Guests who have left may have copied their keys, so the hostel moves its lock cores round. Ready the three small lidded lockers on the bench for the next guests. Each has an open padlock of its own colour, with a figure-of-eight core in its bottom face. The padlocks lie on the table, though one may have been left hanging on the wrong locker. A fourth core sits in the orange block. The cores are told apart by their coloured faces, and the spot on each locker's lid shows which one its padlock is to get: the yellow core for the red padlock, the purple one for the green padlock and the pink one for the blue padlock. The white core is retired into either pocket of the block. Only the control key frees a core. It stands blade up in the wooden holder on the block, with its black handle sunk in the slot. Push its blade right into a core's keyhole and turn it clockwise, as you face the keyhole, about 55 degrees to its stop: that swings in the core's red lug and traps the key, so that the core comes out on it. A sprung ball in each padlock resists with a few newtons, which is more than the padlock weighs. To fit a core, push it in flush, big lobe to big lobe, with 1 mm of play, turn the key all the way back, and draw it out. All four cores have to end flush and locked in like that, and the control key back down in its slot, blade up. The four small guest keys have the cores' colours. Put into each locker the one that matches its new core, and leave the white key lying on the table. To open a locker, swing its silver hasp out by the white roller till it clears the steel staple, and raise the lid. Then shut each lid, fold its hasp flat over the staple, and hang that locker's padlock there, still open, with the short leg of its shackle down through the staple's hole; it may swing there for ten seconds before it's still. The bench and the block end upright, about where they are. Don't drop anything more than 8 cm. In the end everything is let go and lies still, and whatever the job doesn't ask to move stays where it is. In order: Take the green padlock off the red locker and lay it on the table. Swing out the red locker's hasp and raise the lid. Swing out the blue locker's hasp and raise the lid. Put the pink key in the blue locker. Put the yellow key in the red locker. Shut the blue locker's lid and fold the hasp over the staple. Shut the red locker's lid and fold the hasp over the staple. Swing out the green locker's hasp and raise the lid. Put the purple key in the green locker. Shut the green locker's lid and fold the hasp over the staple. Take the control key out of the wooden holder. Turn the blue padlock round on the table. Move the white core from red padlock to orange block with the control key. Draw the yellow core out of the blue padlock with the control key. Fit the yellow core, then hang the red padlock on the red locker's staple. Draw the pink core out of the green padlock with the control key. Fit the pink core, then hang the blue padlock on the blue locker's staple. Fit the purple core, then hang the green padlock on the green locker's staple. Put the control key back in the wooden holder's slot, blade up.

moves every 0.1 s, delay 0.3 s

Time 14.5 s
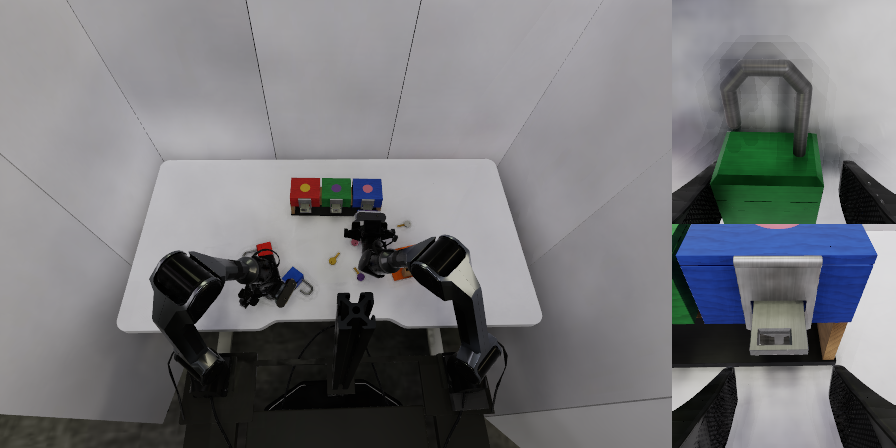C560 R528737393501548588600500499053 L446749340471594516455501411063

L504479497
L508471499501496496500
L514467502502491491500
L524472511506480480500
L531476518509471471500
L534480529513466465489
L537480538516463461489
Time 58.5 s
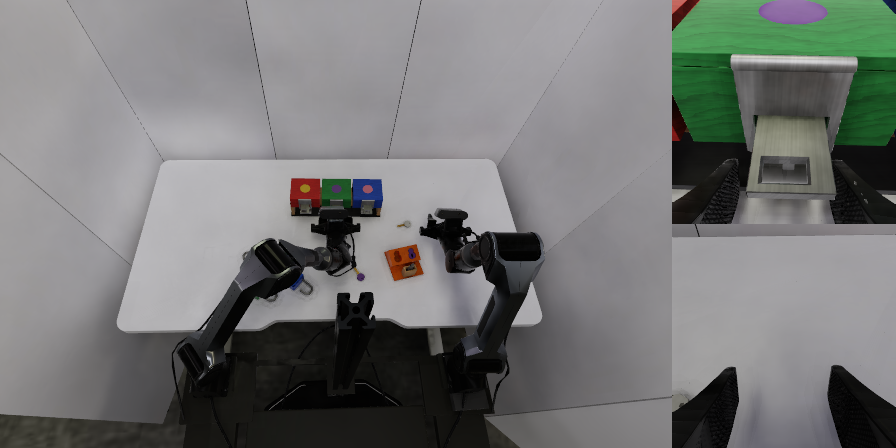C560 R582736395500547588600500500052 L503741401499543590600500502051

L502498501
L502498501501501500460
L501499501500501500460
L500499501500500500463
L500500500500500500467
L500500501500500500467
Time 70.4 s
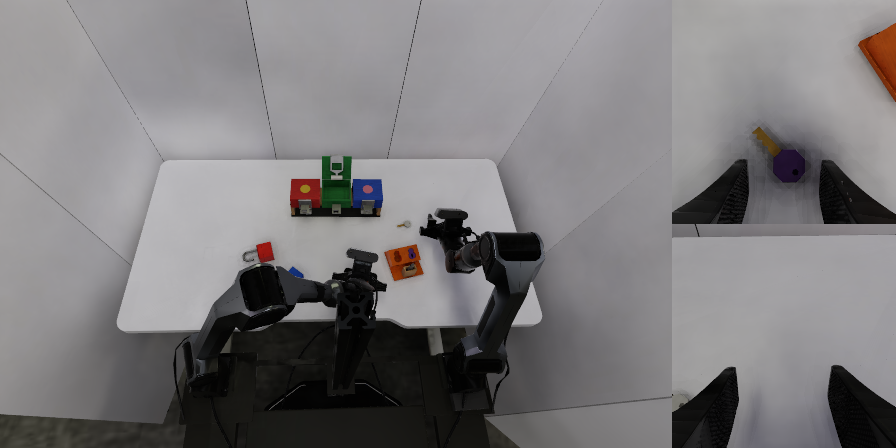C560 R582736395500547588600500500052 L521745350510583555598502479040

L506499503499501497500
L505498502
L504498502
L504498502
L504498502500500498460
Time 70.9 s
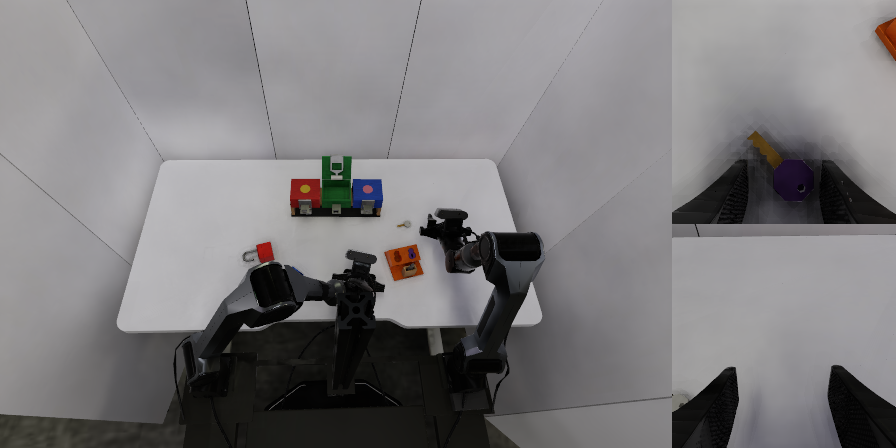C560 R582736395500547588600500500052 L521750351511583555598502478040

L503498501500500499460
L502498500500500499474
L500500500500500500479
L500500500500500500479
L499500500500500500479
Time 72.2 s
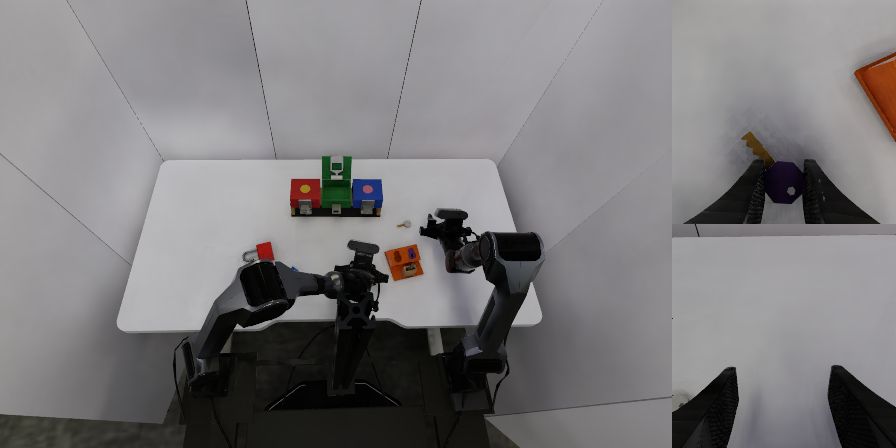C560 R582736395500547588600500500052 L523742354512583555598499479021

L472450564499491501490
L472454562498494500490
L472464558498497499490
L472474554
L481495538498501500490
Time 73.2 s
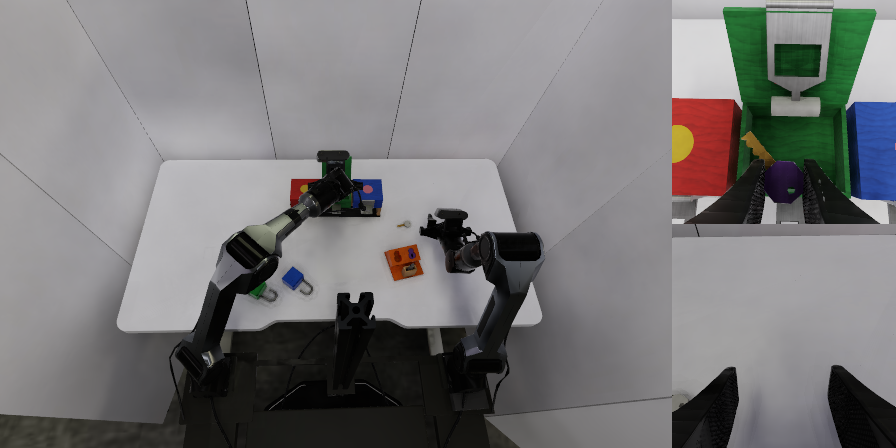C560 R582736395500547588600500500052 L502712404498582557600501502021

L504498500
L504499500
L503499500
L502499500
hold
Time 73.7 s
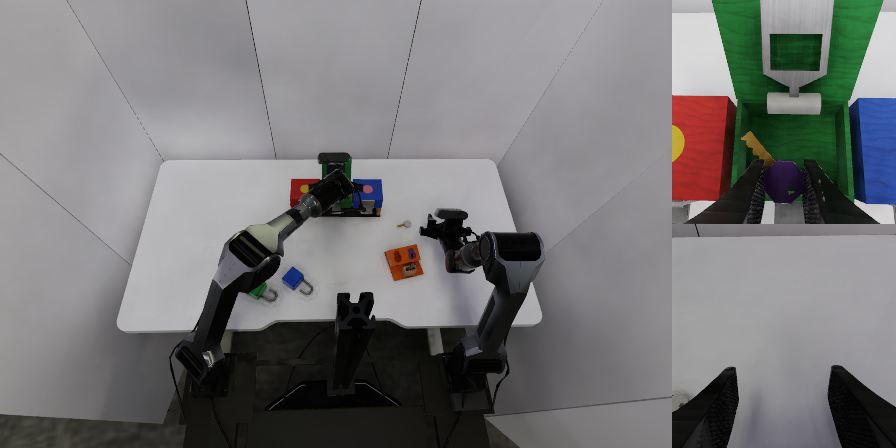C560 R582736395500547588600500500052 L502714405498582556600501501021

hold
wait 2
L501508503
L501516507
L501523510
L500528513
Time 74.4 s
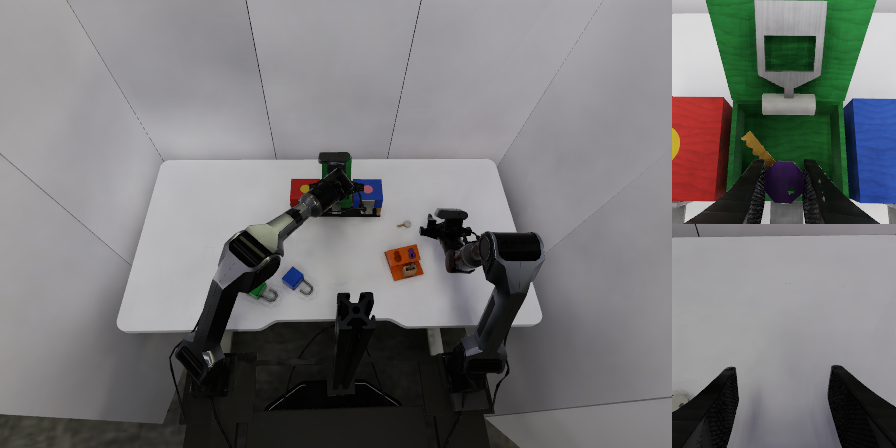C560 R582736395500547588600500500052 L503714405500582557600500501021

L500527513
L499524513
L499514509
L498506506
L498500503
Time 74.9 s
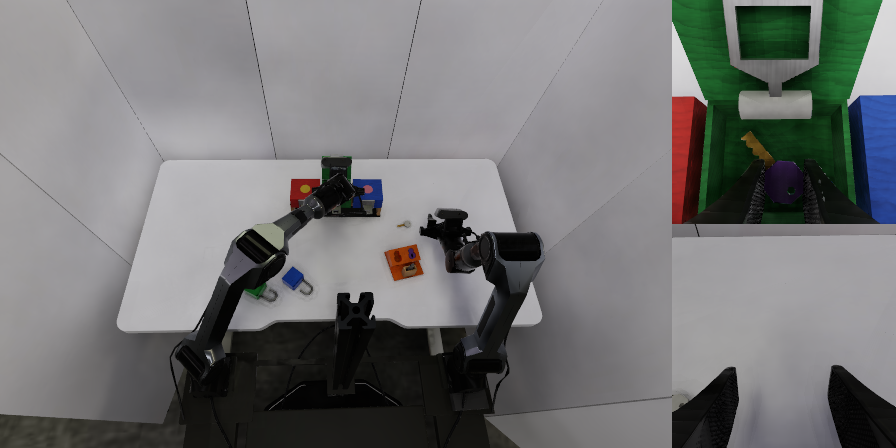C560 R582736395500547588600500500052 L504722407501583556600500499021

L498498503
L498499502500499500514
L498499502500499500512
L498499502500499500510
L498501500
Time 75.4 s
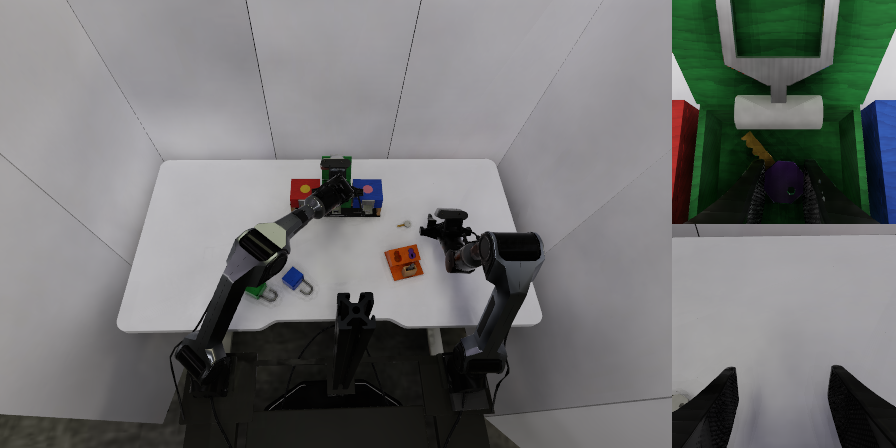C560 R582736395500547588600500500052 L504726409500583555600500500021

L498502500
L498502499
L499492494
L501483488
L500471481
L502461476
L503469478497506491500
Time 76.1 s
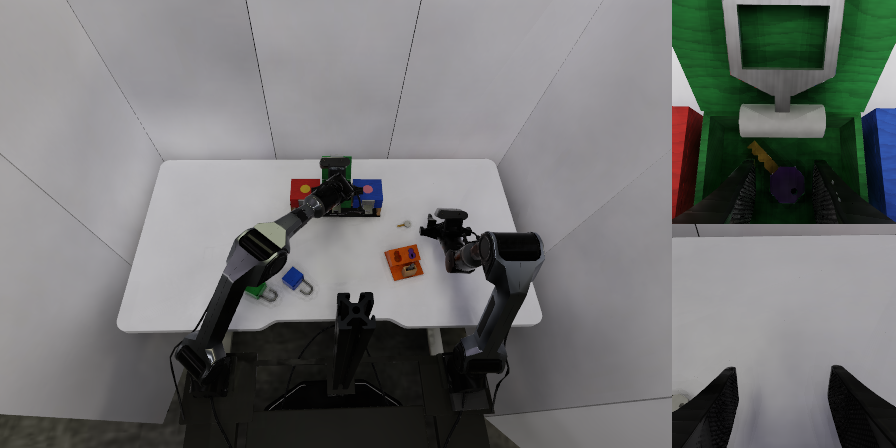C560 R582736395500547588600500500052 L503725410500583556600499501032

L504480481493511481500
L510490484497518471500
L513493489503521465500
L516491494512518470500
L518487498519514476500
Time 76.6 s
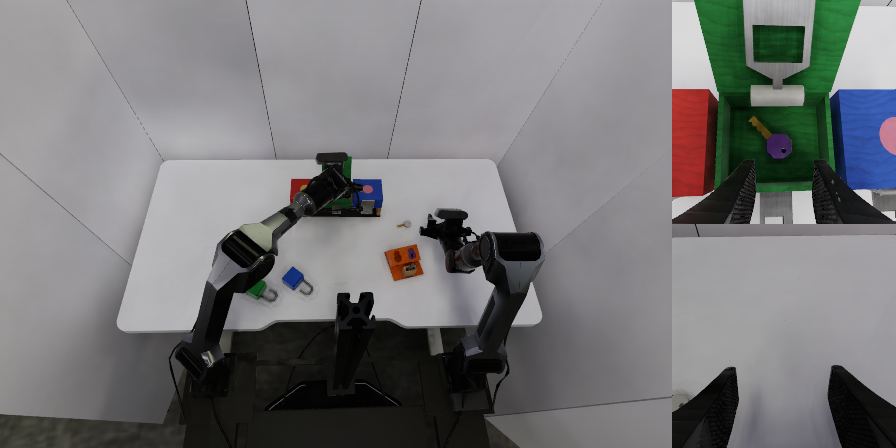C560 R582736395500547588600500500052 L504714403513584553599488495032

L511489502522506487500
L501493507523499495500
L497493510522494500519
L500492508523494501519
L505486508525493503510
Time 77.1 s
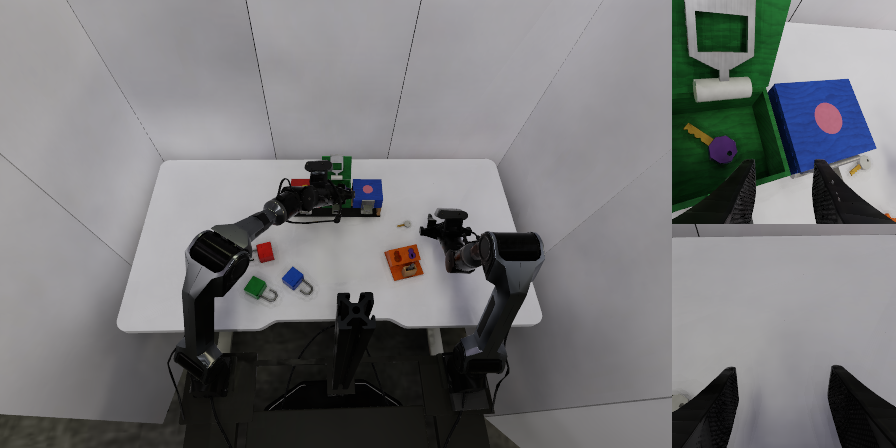C560 R582736395500547588600500500052 L508713401550565558587459471032

L507483508526490505500
L496493507521483513500
L483505504514476519500
L479512498506471522500
L482511493501470520500
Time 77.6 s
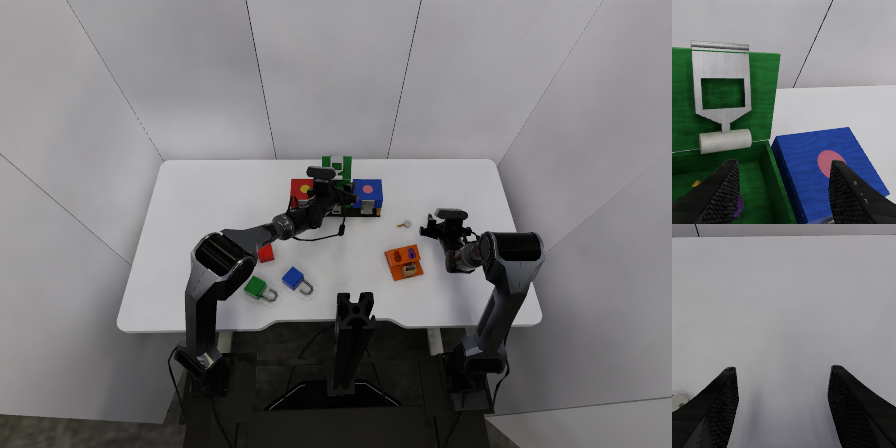C560 R582736395500547588600500500052 L509709405541543580591473468051

L488509501499479513500
L491509510499488507500
L494507511499495503500
L496504506
L496501502
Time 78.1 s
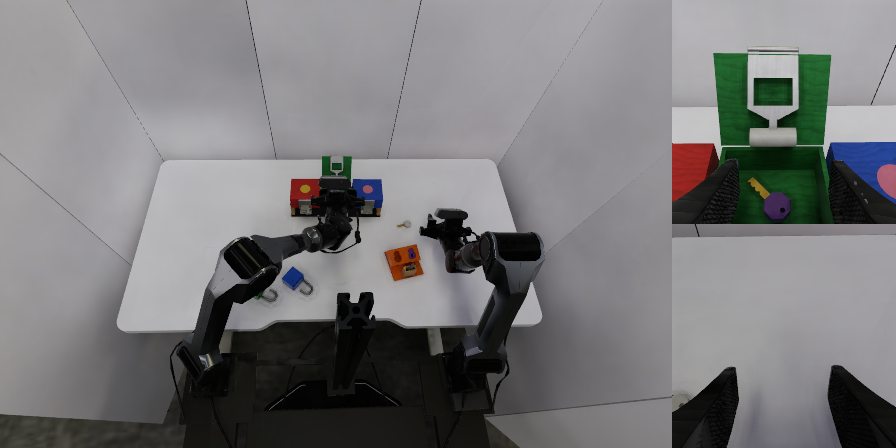C560 R582736395500547588600500500052 L505712406505541591600497496051

L497500500
hold
L498500500
hold
hold
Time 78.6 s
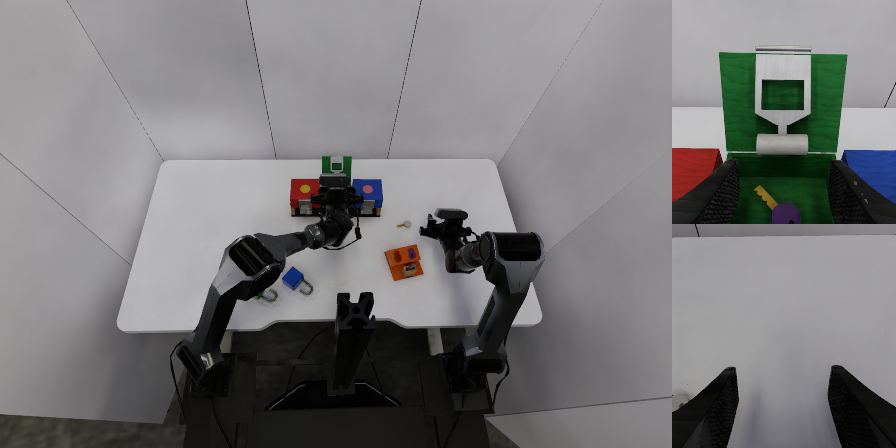C560 R582736395500547588600500500052 L504714409501542591600499500051

hold
hold
hold
hold
L501504508
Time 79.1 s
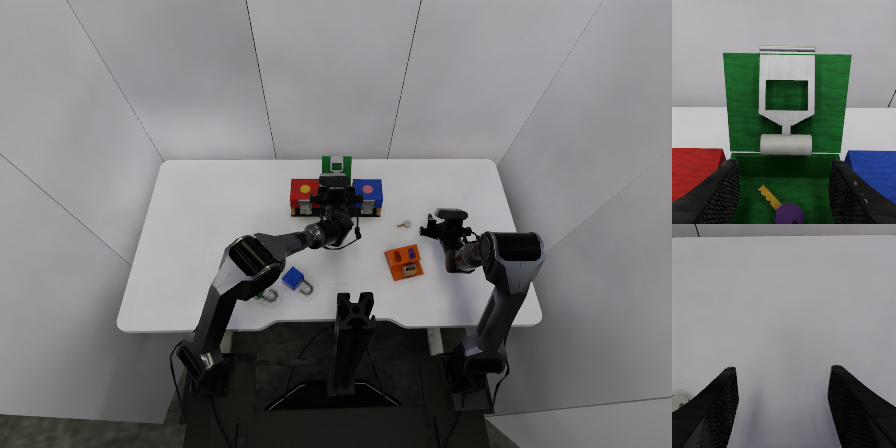C560 R582736395500547588600500500052 L503714409499542591600500501051

L501507516
L500510522
L500511524
L501508516
L502505508
L503503502
L504502500
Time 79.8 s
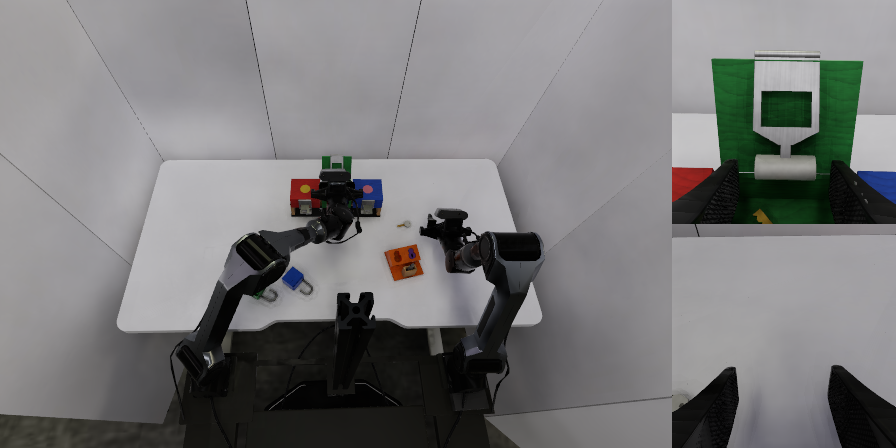C560 R582736395500547588600500500052 L503716415498541591600500502051

L504502499
L504501499
L503501500499502499460
L502501500499501500460
L500500500500500500463
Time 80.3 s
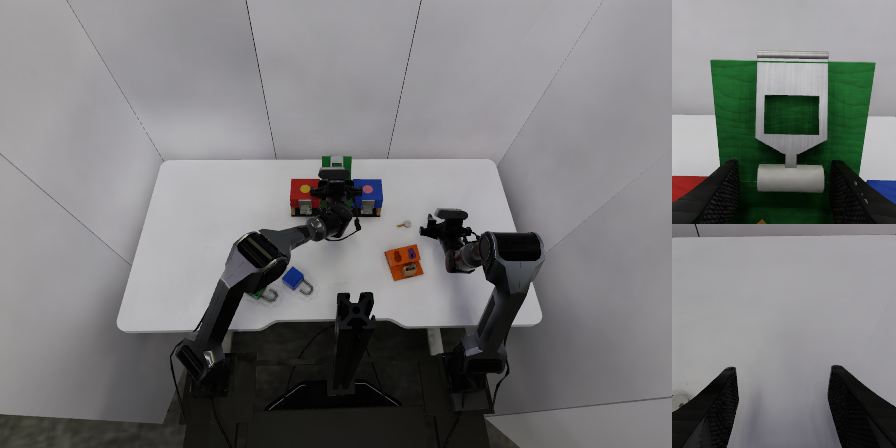C560 R582736395500547588600500500052 L502717417498541591600500502051

L499500500500500500467
L499500500500500500467
L500500500500500500467
L500495489
L500489477
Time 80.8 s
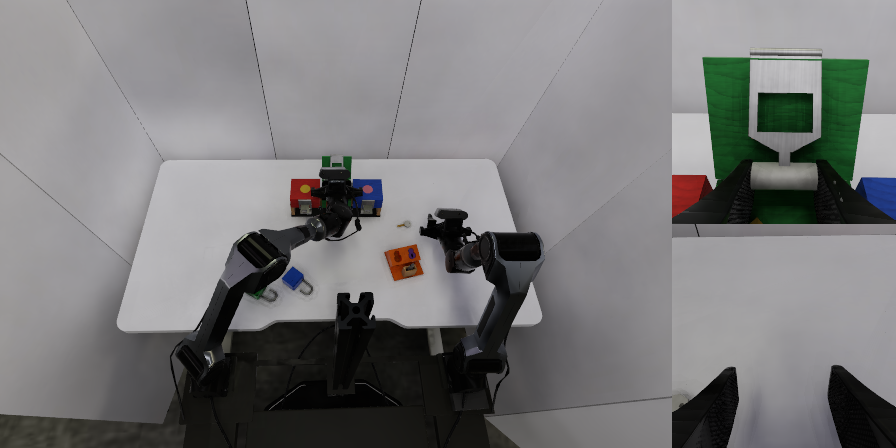C560 R582736395500547588600500500052 L503717417499542591600500501034

L499489462
L499492453
L499501450
L498505450
L498518454501501500490
L498528458501501501490
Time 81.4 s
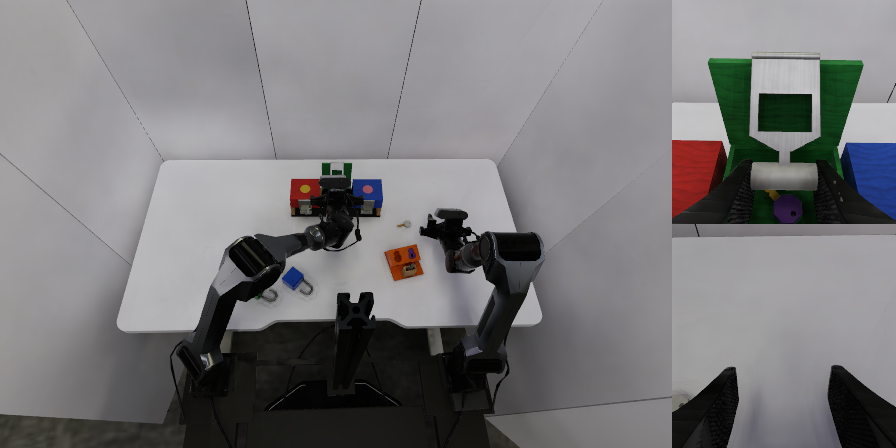C560 R582736395500547588600500500052 L503714405500543590600500501034

L499536468
L499538477
L499534489
L500527497502499500490
L499515499
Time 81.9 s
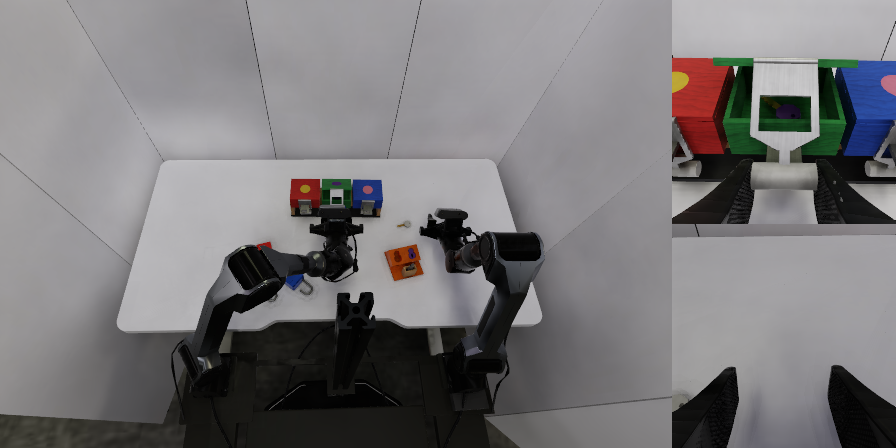C560 R582736395500547588600500500052 L503724389500544590600500500034

L499506499
hold
hold
hold
L499504497
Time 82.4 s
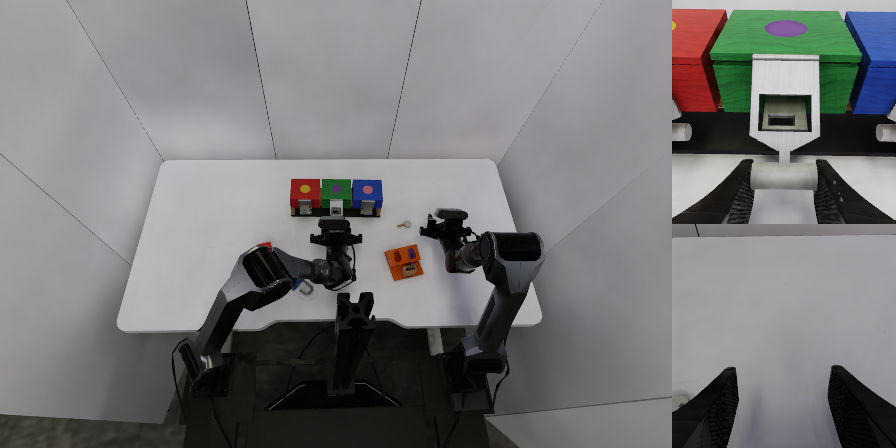C560 R582736395500547588600500500052 L503732387500544590600500500034

L498509495501500501490
L499510501
L500511507500500500490
L500514514
L500516519
L500514523
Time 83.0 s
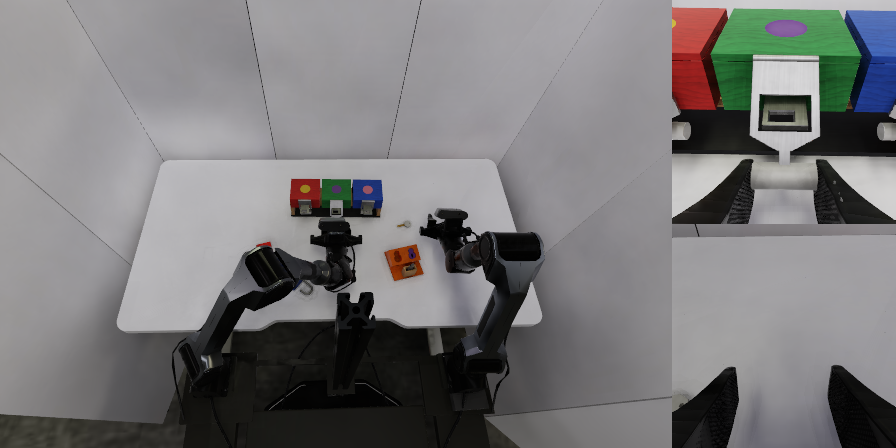C560 R582736395500547588600500500052 L503733387500542591600500500034

L500512526
L500507527
L500503527
L500501518
L499500510
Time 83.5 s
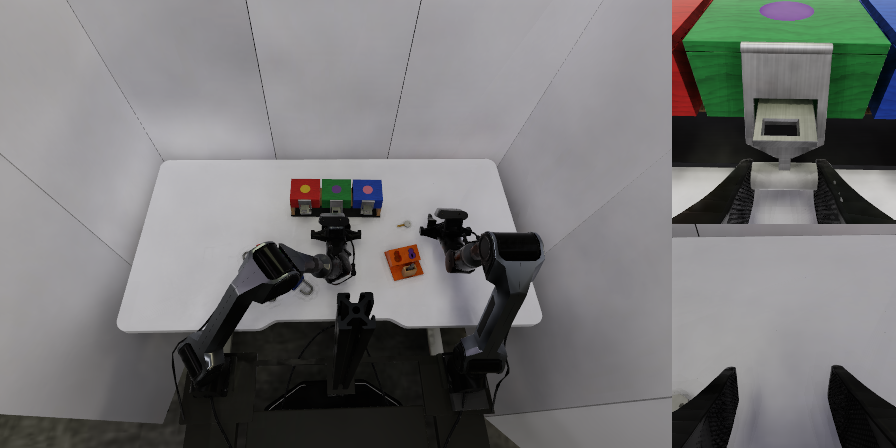C560 R582736395500547588600500500052 L503739394500542591600500500034

L499499505
L499499503
L500500503500500500519
L500500503500500500519
L500500502500500500516
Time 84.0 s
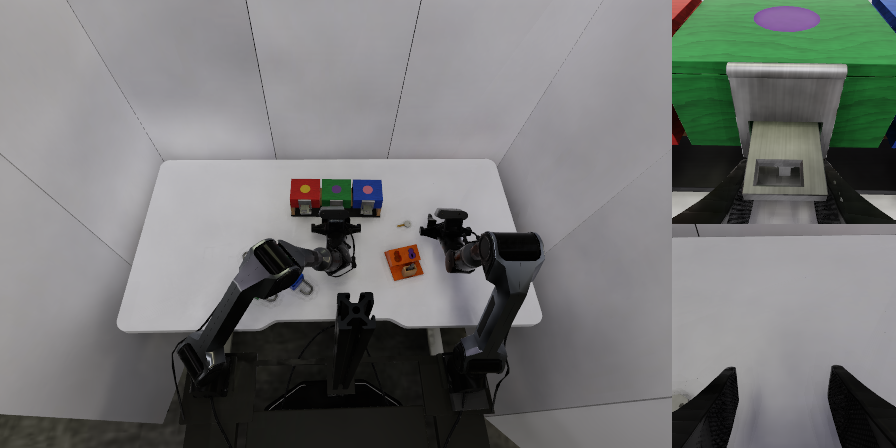C560 R582736395500547588600500500052 L503740400500542591600500500034

hold
hold
hold
hold
L501495489
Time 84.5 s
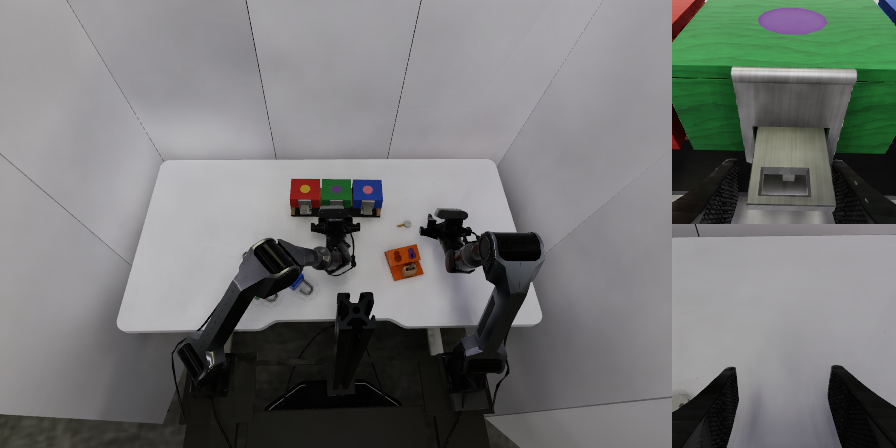C560 R582736395500547588600500500052 L503740401499542591600499501052

L502491478
L505490464499505501500
L507491455499509502500
L523495448497523502474
L540498443495536502474
L558494441492546502486
L567488439489549503500
L566480443489547506500
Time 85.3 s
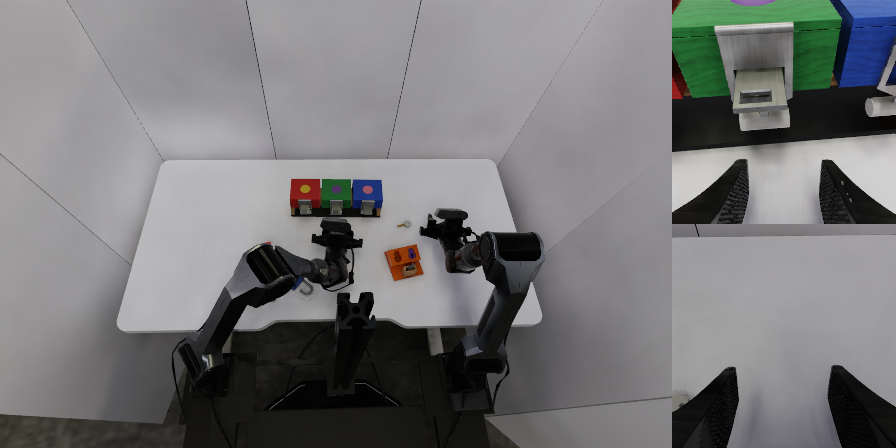C560 R582736395500547588600500500052 L506738388508545589599502490040

L561475447491544509500
L549474459493536509500
L538474467496531510500
L529476473497527509500
L525477475497525508500
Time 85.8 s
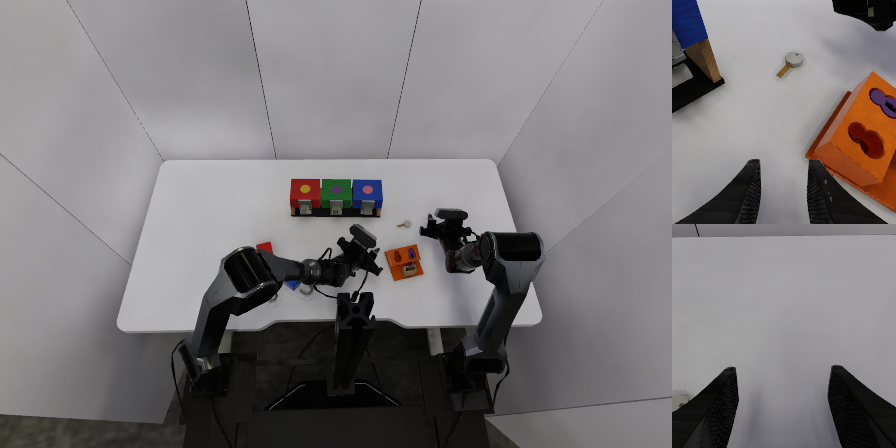C560 R582736395500547588600500500052 L533733365557560556571500429026

L525477474497526507500
L526477472497528507500
L522491480498520505500
L517509488497510502500
L510515493498503501500
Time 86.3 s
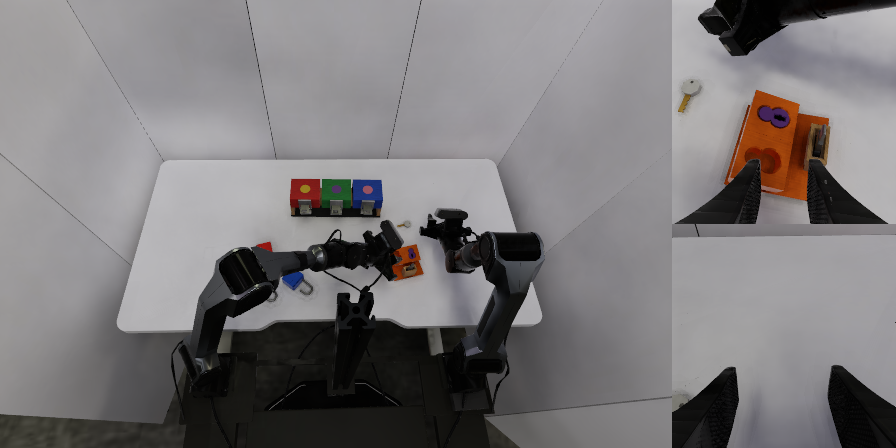C560 R582736395500547588600500500052 L545724356566569531542501409026

L506511494
L504502496
L504497497
L504497497
L503498498
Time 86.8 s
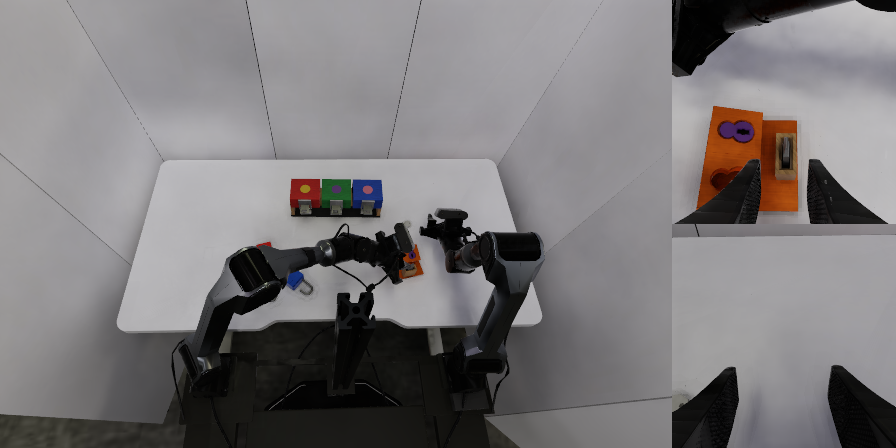C560 R582736395500547588600500500052 L551725352567572518525501403026

L502498499
hold
hold
hold
hold
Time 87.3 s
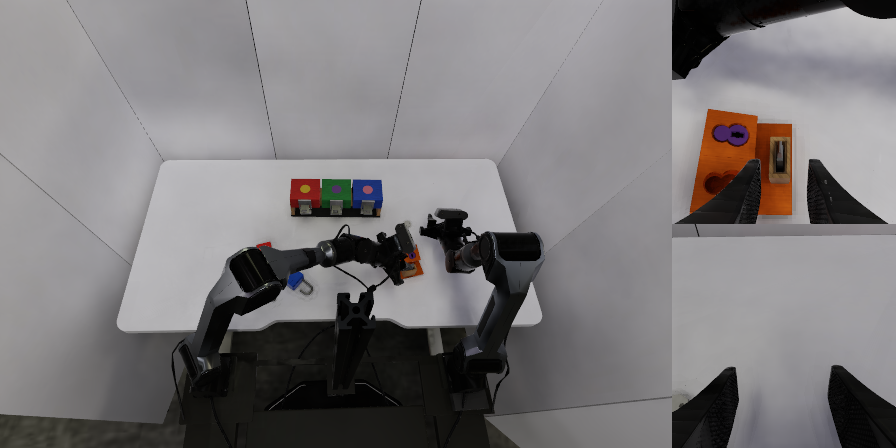C560 R582736395500547588600500500052 L552725351567572517525500403026

hold
L504507501
L508515503
L513523504
L514528504
L514527504
L513525504
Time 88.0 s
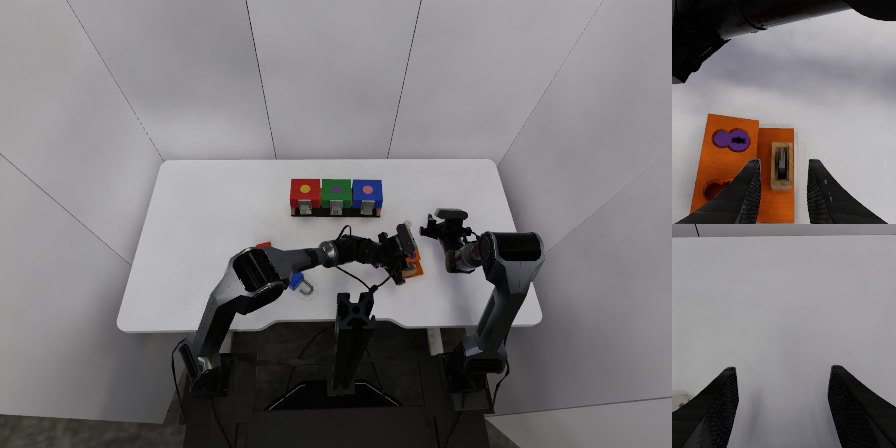C560 R582736395500547588600500500052 L553727352568571518525500403026

L508516502
L504508501
L501502500
hold
hold
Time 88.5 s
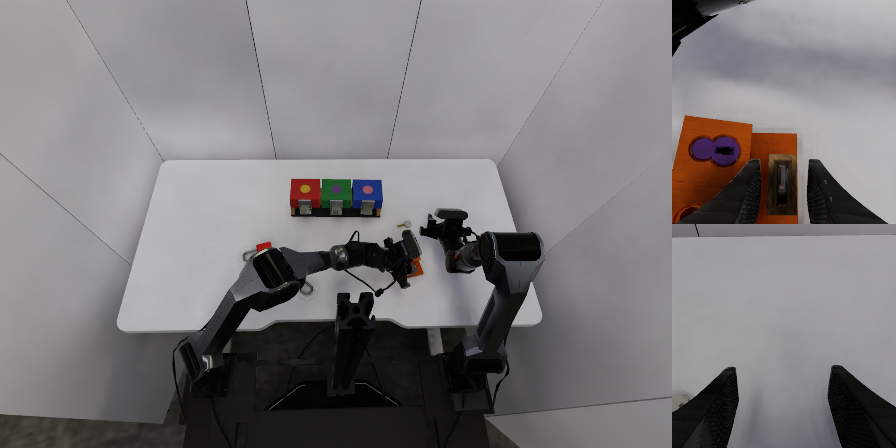C560 R582736395500547588600500500052 L558736353567572518525500403026

hold
L500501500500500500473
L500501500500500500473
L500501500500500500488
hold
hold
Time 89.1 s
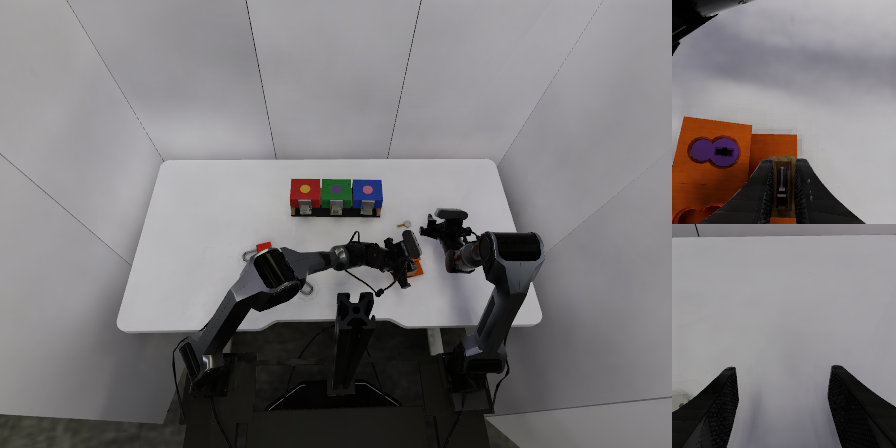C560 R582736395500547588600500500052 L558736353568571518525500403012

hold
L500487500
L501473501501500499496
R494497496497505504500 L500466500
R487493492494510509500 L500461499
R473482484487516522500 L497466501496498499497
R462472478483519533500 L494471504492495499497
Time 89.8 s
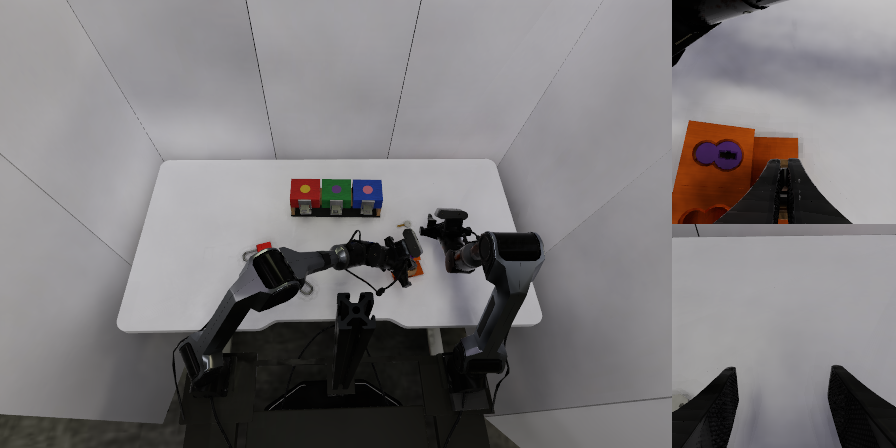C560 R582736395500547588600500500052 L558735354567571518526500403004

R459464480483515538474 L488475509480487496497
R461462483485510537474 L481479514469480493497
R469463485487504532486 L476477518459475490497
R474464486488502528500 L474474521454473487497
R481464483488502527500 L471467521451475485497
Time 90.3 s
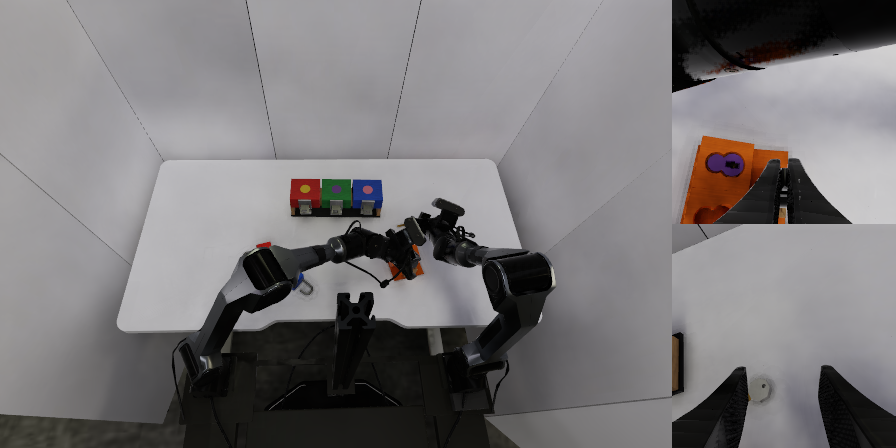C560 R570727389499563578592530477034 L558723354568571515532488406004

R486464481486503526500 L469462521451477483497
R484458473482504533500 L466459521451478482497
R479452467479503540500 L464457520451478482497
R472450463477503546500 L465461517450478483497
R466448464476504550500 L467465515450478485496
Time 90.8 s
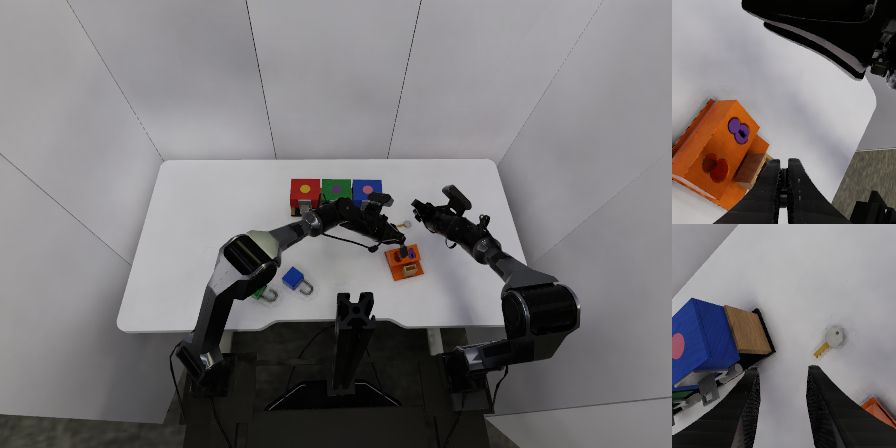C560 R561712383476571567572559463027 L546713364579562501554432449004

R463448470477503552500 L471467515450478485497
R462448477478503554500 L473468515449478485497
R465452488483502549500 L475469515451480485497
R468457496487502543500 L477469515453482485497
R471477503492501527500 L482474511463486487497
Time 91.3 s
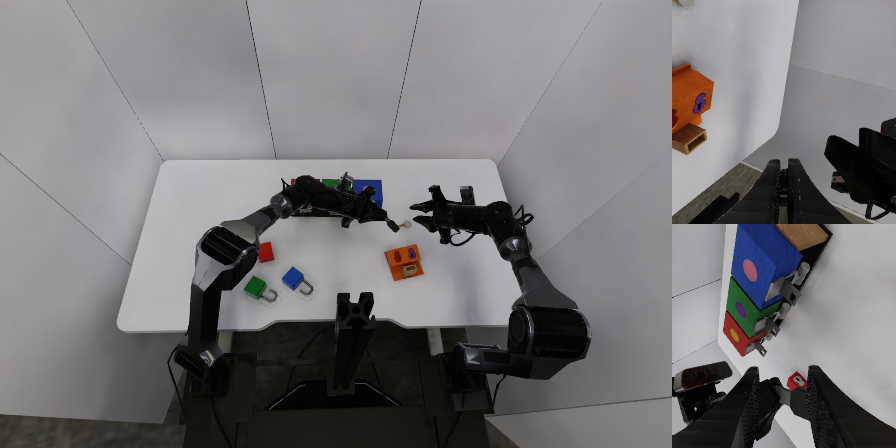C560 R553695373442565549529573438027 L535700373591542497542411515004

R473492507495500515500 L485479507471490489497
R480501504497498507500 L491486502483496493497
R489502502498499503500 L494491498491499496497
R496500500 L496493496496501498497
R498499500 L497494495498502498497
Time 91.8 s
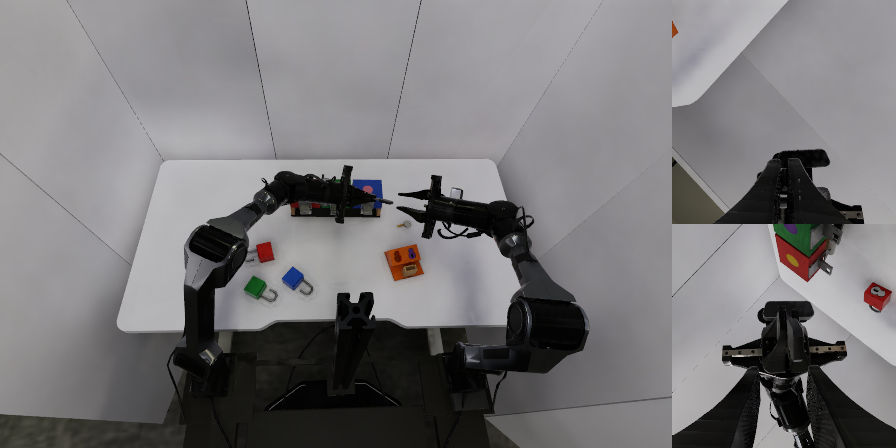C560 R540682372419537545490566426027 L527691381597524505513432572004

R498499500 L497494495
R498499499 L497494496
R498499499 L497495496
R498499499 L498497498
L498499499
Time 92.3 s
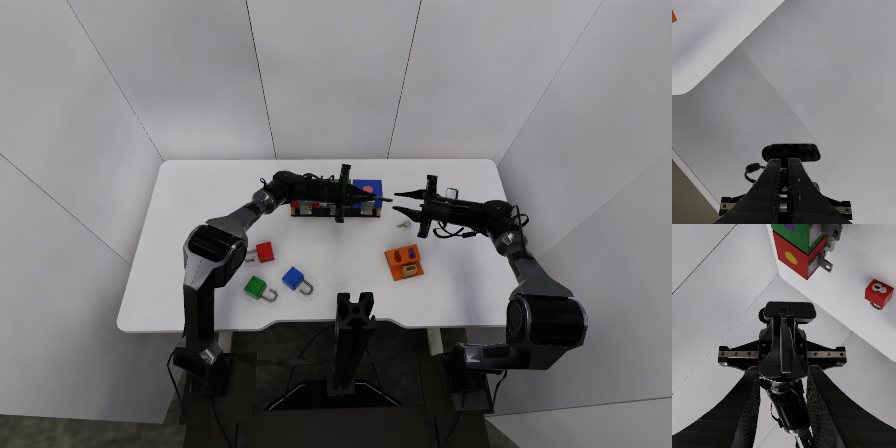C560 R539683373418537544489565425027 L526690380597522504512435575004

hold
hold
hold
hold
hold
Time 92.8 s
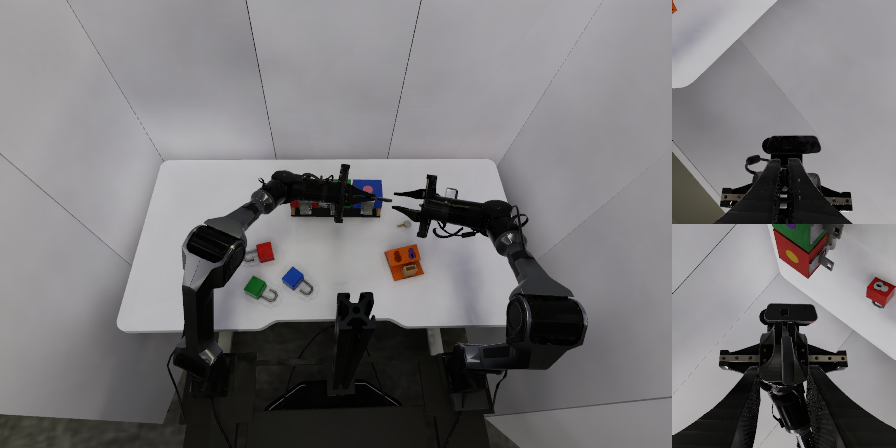C560 R538683373418536544488565425027 L526689380598521503512435575004

R491503503
R483506508
R479508512
R480509516
R488505513502502499500
R496502509503502499500
R501499506503502499500
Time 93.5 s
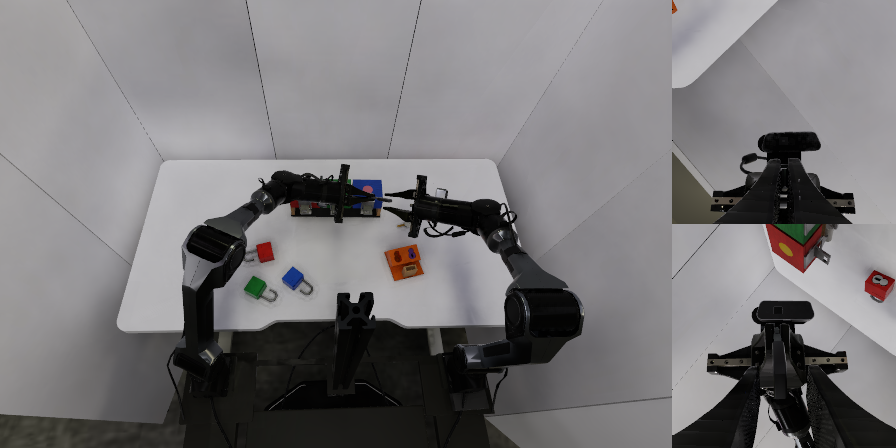C560 R532685374417536542489564424027 L526689380598521503512435575004

R502499505502502499500
R502500504
R502500503
R502500502501501499473
R501500502501500499473
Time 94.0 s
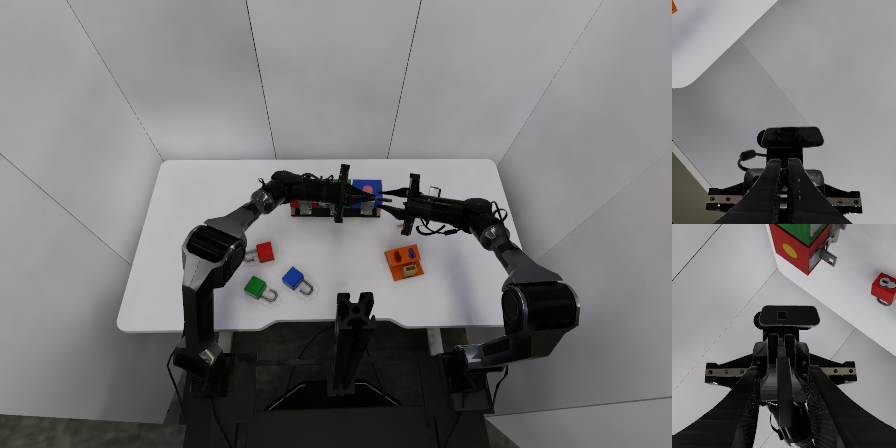C560 R530686376417535543488564424027 L526689380598521503512435575004

R501499501501500499488
R501499501501500500494
R501500500500500500494
R500500500501500500494
R500499500
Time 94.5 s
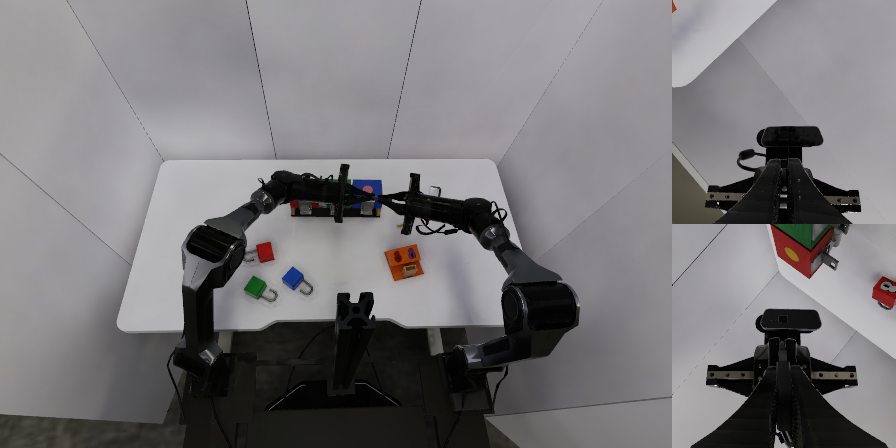C560 R530686377418536544488565425007 L526689380598521503511435575004

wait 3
L500500500500500500527
L501500500500500500526
L490499500500500500518
L479497500
L470502495505502504500
L466508491511505508500
L468524481524513515500
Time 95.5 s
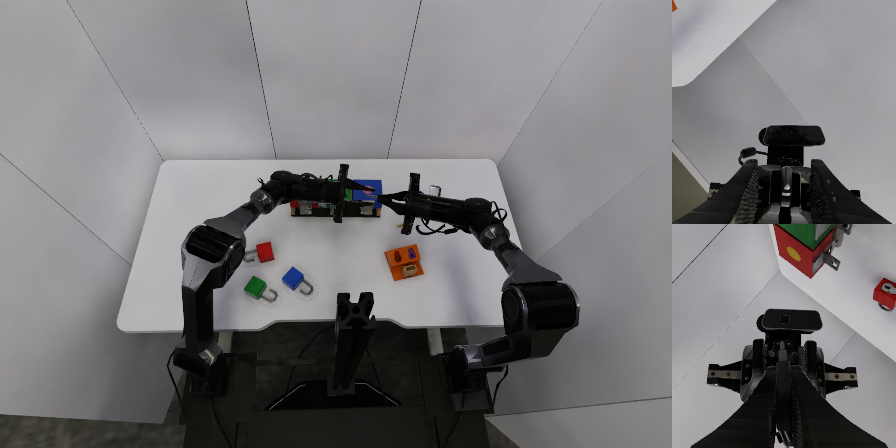C560 R530686377417535544489566426007 L524688379598521503511436576029

L471537473533520521500
L473543468539526524536
L474543466540530524536
L474540468539533523522
L474537470537536523500
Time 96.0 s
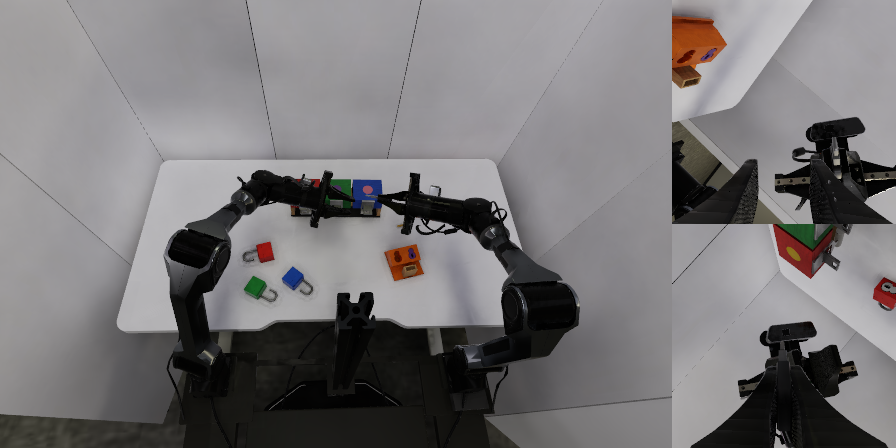C560 R530686377417535544489566426007 L511694374593536497532423555036

L476534472535539522500
L475533473534541522500
L476531475531543521500
L476529476530544521500
L476527479527545521500
